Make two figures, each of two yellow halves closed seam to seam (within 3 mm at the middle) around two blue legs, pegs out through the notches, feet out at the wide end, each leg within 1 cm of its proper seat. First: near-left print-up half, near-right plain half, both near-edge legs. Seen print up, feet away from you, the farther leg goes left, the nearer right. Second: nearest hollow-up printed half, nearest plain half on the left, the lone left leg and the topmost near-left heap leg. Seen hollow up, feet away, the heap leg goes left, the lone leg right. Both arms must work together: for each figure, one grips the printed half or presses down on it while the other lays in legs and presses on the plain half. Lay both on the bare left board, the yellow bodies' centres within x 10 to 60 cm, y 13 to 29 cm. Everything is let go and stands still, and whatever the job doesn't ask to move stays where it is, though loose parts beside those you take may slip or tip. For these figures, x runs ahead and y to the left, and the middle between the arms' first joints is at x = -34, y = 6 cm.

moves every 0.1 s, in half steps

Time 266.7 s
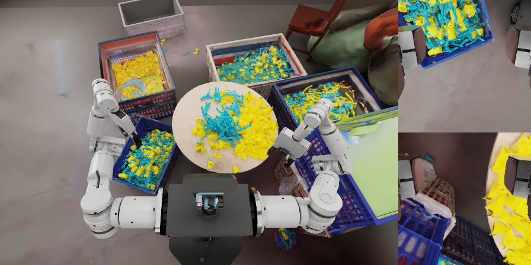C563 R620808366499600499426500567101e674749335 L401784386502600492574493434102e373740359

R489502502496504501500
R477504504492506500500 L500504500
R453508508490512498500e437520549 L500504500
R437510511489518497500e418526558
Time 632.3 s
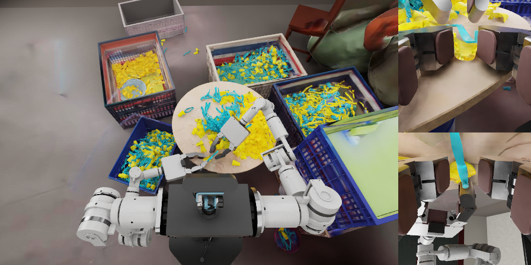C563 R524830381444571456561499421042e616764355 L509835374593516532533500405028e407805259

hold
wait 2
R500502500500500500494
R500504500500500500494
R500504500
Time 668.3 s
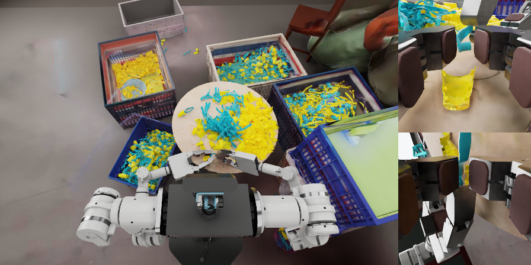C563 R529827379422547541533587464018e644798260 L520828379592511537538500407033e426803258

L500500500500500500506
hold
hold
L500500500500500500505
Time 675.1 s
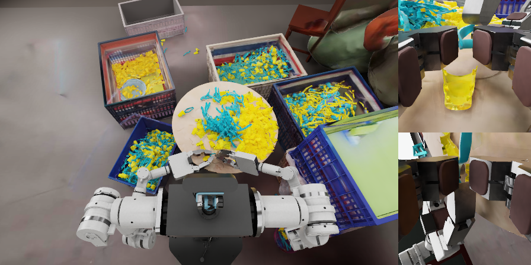C563 R528827378421546541533587464018e644798260 L521829379592511537537500407022e413805258

Le467502503
Le467502503
R500500500500500500512
R500500500500500500512
R501500499
R501500499
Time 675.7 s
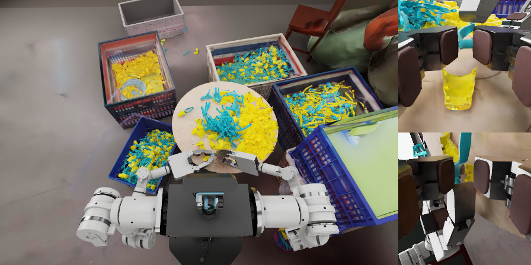C563 R528827378421546541533587464029e644798260 L521829379592511537537500407022e413805258

R506498497
R507496496
R512494495
R513492494
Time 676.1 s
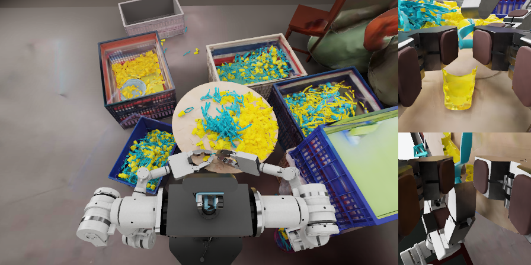C563 R530826378422546541532587464030e645798261 L521829379592511537537500407022e413805258

R516486494497492497500
R519482494493484495500
R521480505489486488513
R521486508484490482510
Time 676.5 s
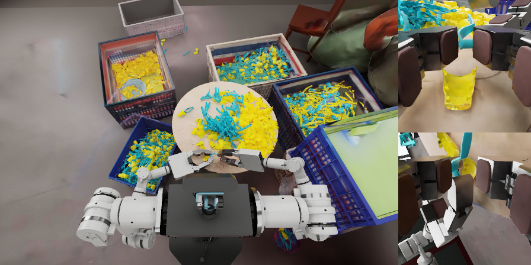C563 R534823376421554530540582459039e651797276 L521829379592511537537500407022e413805258

R516484515480496475500
R515486516476500470500
R510484520476504468500
R509488522475510466500
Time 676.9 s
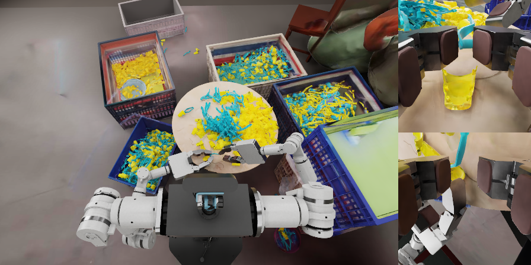C563 R537822378436575518555561443040e650790310 L521829379592511537537500407022e413805258

R503488521473514465500
R502490520471518465500
R499490520469522466500
R499492517469526466500
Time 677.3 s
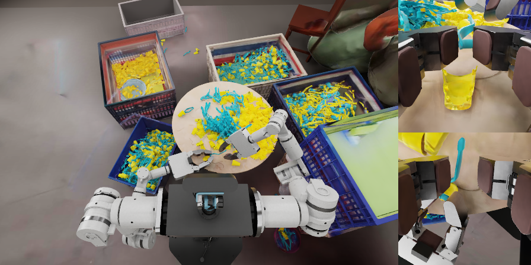C563 R539822381460591506556530423040e634776341 L521829379592511537537500407022e413805258

R498492515470528470500
R496494514470528473500
R498496510474524477500
R498496507478520482500e430460530
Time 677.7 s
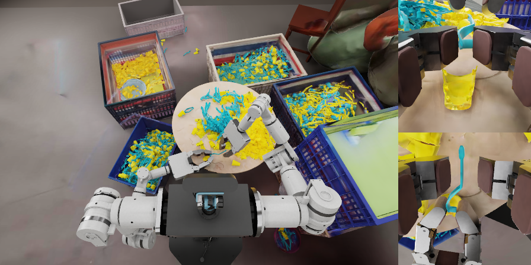C563 R539822383478597492542502409040e618763355 L521829379592511537537500407022e413805258

R498498504485512486500e447476516
R493498501490504492500
hold
hold
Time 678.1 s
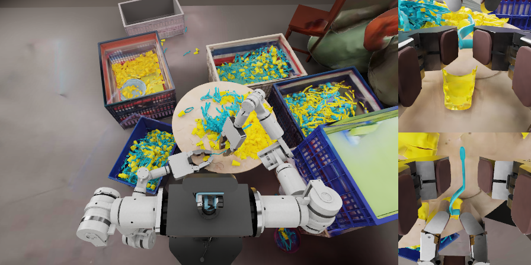C563 R539821384482598487538495408040e611760357 L521829379592511537537500407022e413805258

hold
hold
R492504497499498501494
R482508495497498500494
R485512495499498499495
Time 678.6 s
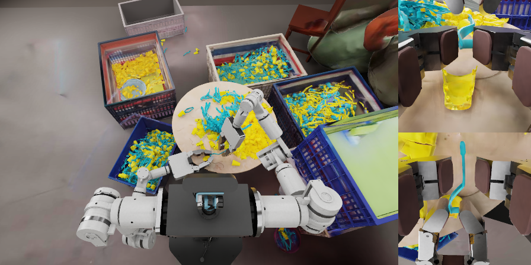C563 R537822383483598486539494408031e609760357 L521829379592511537537500407022e413805258

R492516497500500500494
R497518497
R497518497
R497514497
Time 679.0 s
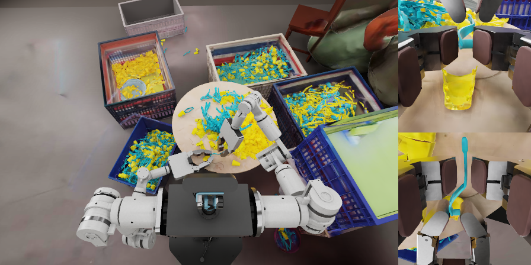C563 R536825383482597486539494408026e609761356 L521829379592511537537500407022e413805258

R497514497
R499512499e490512492
R499510499e490512492
R497504497
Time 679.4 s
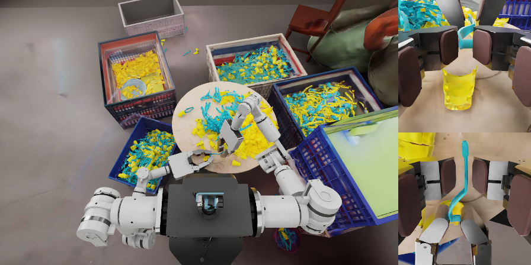C563 R536828383483598486539494408029e608763355 L521829379592511537537500407022e413805258

R499502499
hold
hold
hold
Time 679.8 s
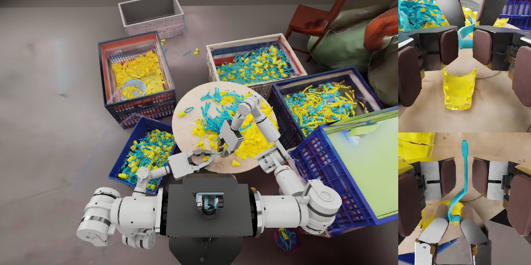C563 R536828383483598486539494408028e608763355 L521829379592511537537500407022e413805258

hold
hold
hold
hold
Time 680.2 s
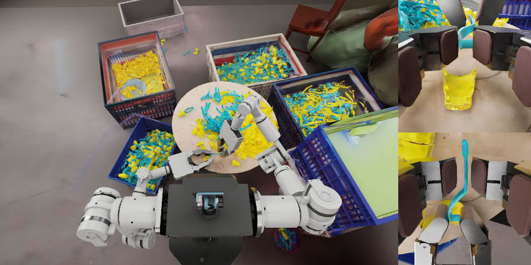C563 R536828383483598486539494408027e608763355 L521829379592511537537500407022e413805258

hold
hold
hold
hold
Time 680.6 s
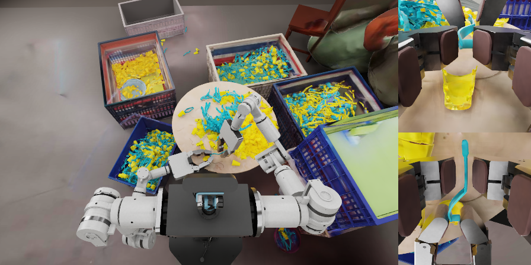C563 R536828383483598486539494408029e608763355 L521829379592511537537500407022e413805258

hold
hold
hold
hold
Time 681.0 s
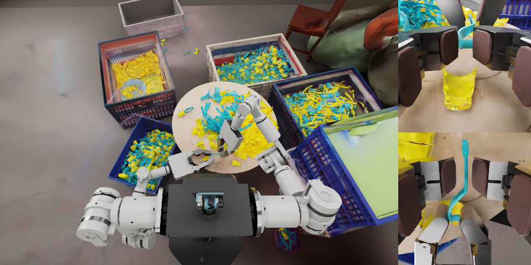C563 R536828383483598486539494408027e608763355 L521829379592511537537500407022e413805258

hold
hold
hold
hold
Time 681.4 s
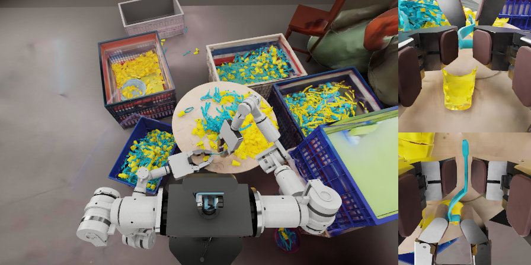C563 R536828383483598486539494408028e608763355 L521829379592511537537500407022e413805258

hold
hold
hold
hold
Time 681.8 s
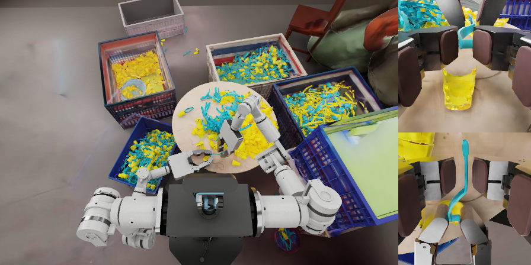C563 R536828383483598486539494408028e608763355 L521829379592511537537500407022e413805258

hold
hold
hold
hold
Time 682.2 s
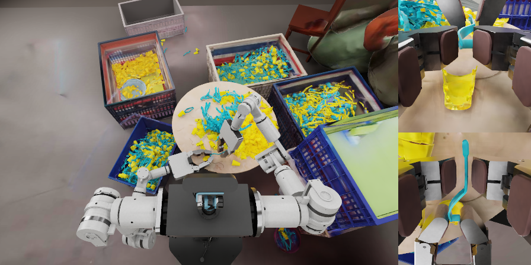C563 R536828383483598486539494408028e608763355 L521829379592511537537500407022e413805258

hold
hold
hold
hold
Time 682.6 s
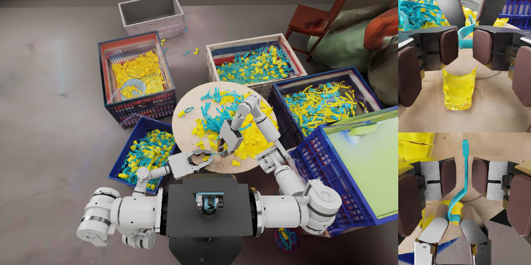C563 R536828383483598486539494408028e608763355 L521829379592511537537500407022e413805258

hold
hold
hold
hold
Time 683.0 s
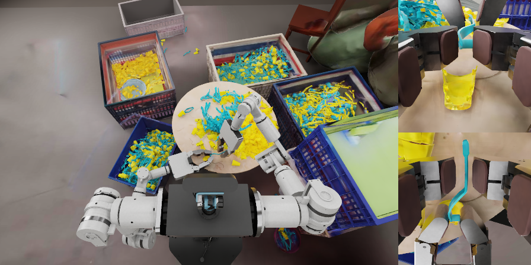C563 R536828383483598486539494408028e608763355 L521829379592511537537500407022e413805258

hold
hold
hold
hold
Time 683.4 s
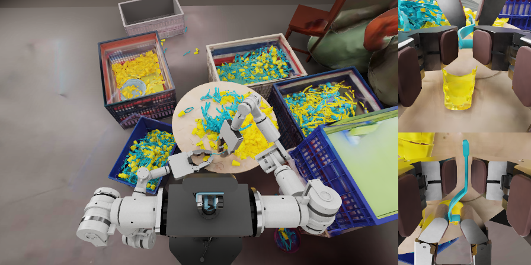C563 R536828383483598486539494408026e608763355 L521829379592511537537500407022e413805258

hold
hold
hold
hold
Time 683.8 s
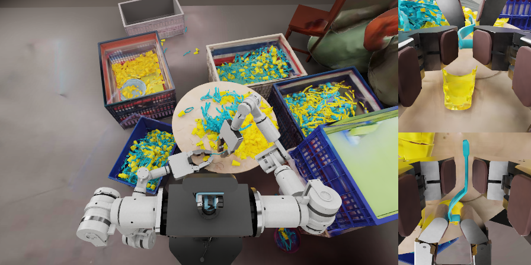C563 R536828383483598486539494408029e608763355 L521829379592511537537500407022e413805258

hold
hold
hold
hold
